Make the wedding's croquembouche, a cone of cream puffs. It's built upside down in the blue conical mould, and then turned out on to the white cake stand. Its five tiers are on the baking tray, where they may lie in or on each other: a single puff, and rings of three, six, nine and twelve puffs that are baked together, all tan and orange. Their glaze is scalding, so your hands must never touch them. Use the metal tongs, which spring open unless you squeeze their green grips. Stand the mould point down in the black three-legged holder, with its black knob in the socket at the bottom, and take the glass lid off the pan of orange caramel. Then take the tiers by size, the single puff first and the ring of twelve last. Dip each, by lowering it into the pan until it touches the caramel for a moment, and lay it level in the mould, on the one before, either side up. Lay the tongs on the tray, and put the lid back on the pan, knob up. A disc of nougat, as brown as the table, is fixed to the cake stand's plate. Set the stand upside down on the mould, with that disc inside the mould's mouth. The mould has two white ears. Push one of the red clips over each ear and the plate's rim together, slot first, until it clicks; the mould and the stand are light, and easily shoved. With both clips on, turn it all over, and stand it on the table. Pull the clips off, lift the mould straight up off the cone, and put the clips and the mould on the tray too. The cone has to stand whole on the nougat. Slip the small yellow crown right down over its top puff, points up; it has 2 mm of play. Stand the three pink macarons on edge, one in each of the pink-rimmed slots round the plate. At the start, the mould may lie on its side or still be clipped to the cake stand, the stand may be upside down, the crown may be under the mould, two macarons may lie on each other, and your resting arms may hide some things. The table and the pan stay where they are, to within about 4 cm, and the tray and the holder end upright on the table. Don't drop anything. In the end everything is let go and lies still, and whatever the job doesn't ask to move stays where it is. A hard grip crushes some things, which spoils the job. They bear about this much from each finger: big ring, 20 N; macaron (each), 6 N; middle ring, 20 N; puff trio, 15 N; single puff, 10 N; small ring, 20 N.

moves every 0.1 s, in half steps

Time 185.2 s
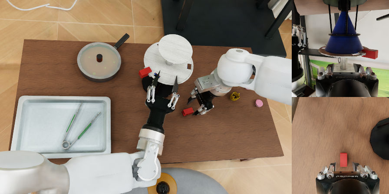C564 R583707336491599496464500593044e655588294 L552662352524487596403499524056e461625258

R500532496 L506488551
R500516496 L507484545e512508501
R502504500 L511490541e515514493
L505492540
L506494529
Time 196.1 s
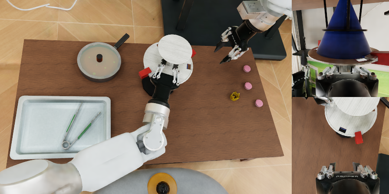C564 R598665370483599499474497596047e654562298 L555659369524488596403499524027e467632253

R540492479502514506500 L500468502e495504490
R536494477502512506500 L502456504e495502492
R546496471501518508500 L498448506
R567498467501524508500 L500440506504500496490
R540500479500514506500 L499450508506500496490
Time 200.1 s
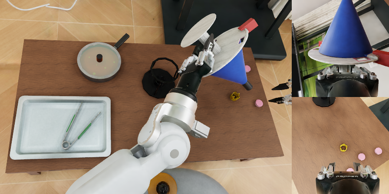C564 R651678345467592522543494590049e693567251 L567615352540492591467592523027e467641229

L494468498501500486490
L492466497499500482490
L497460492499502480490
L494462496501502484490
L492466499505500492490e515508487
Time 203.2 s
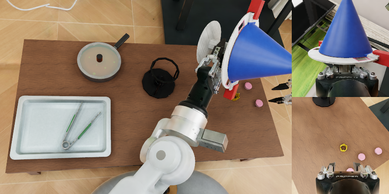C564 R651678345467592522543494590049e693567251 L572606341544483588555582488027e483648208

L509520487486506473490e493498487
L511526485486506477490
L511530485484508477490
L507536488484506477490
L503538492484504477490e495498484
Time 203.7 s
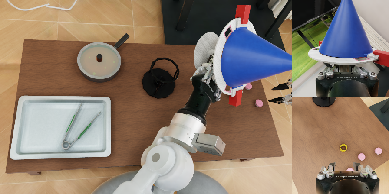C564 R651678345467592522543494590049e693567251 L572612339544485588572565475027e484648203

L505550490484504477490e487496489
L507558490483506481490
L507570492481506483490
L500578498481504485490
L502554498489502491490e486496497
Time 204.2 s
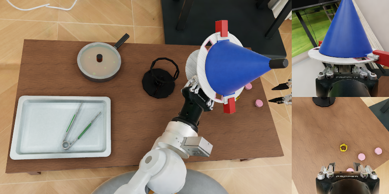C564 R651678345467592522543494590049e693567251 L572627338544491589580548465027e483648199

L500554498488502493490e482496503
L504564496485504489490
L502558498487502491490
L500560498487502491490
L500566498485502487490e488498501
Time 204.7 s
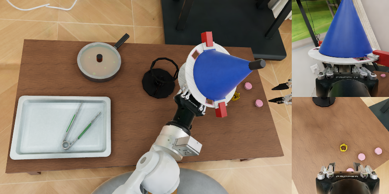C564 R651678345467592522543494590049e693567251 L571640339544497590584536460027e482647199

L502560496487502491490e483496507
L504558496488504493490
L504560498487504487490
L500558498489502491490
L500560498487502491490
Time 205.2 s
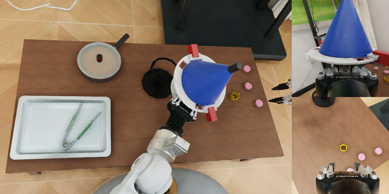C564 R651678345467592522543494590049e693567251 L570655339545504589586525455027e480647199

L502566496485504487490e493500508
L500556498489502489490e487498511
L500556498489502491490
L504554498487504489490
L502554498489504491490
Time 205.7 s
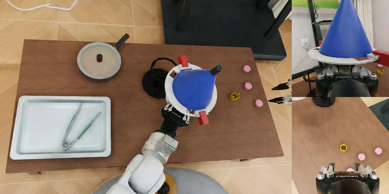C564 R651678345467592522543494590049e693567251 L569670339547511588587511452027e480647200

L502528500494502496490
L504522498494502496490
L504522498494502494490e491498513
L502524498494502494490e487498515
L504520496496502496490
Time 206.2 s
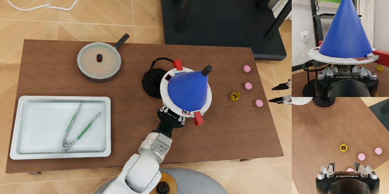C564 R651678345467592522543494590049e693567251 L568677340547514587587505452027e479647202

L506516496
L506516496498502496490
L508514497496504494490
L506512496496502496490e491498511
L504510498498502496490e489498511
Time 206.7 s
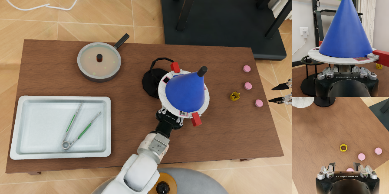C564 R651678345467592522543494590049e693567251 L568681340548515587587501452027e478647203

L506504496
L506502496
L506498496
L506498496
L506498494
L506498494
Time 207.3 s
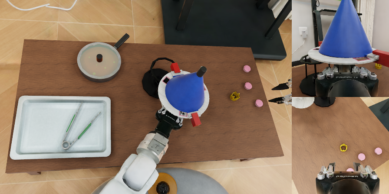C564 R651678345467592522543494590049e693567251 L568681340549515586587500451027e477647204

L504500496
hold
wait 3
R460476497498484500500
R420450494498470498500
R394432502500464498500
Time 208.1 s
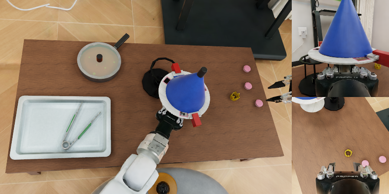C564 R642672343466593515531496595049e692566254 L568681340549514586587500450027e477647204

R392432500500464498500
R396434500500466496500
R396434498498464496500
R396432498498464496500
R398432501500464496500e468494558
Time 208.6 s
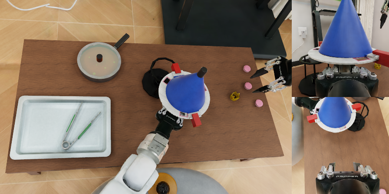C564 R616655342466594502500497600049e686562266 L568681340549514586587500450027e477647204

R398434499500464496500e463494562
R394436498498464498500
R396436498498464498500
R400434503500466496500
R402436501500466496500
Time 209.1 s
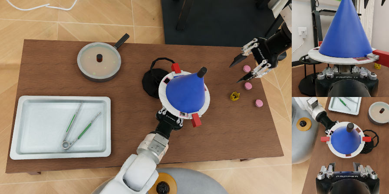C564 R591639340470595490469500595049e674557282 L568681340549515586587500450027e477647204

R400436501500464496500
R400434501500466496500
R398434501500466498500e408440557
R438460503500480500500e441454534
R485488507502494496500
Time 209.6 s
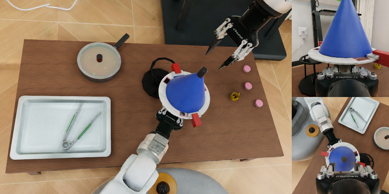C564 R571626339475595483446501584049e657548294 L568681340549515586587500450027e477647204

R506504504
hold
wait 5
R492518493498502502500
R487532489
R487534485
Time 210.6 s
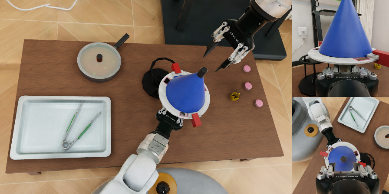C564 R570630339475595483447502585049e657548295 L568681340549515586587500450027e477647204

R489528487498500502500e494486500
R491524491e494480500
R500520494
R496512494
R494512494
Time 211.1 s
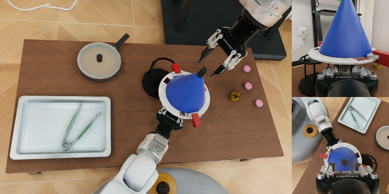C564 R568635337474595482447502585049e656547295 L568681340549515586587500450027e477647204

R494514496e494488500
R494516494e492484499
R498514496
R498510496
R498504496500500500460
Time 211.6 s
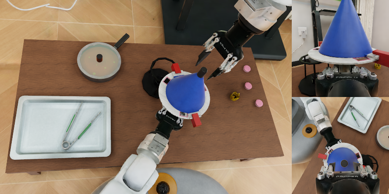C564 R567638337474595482447502585044e655546296 L568681340549515586587500450027e477647204

R498502496500500500460
R498502496500500500461
R498500498500500502479
R500500498500500502480
R500500498500500500480
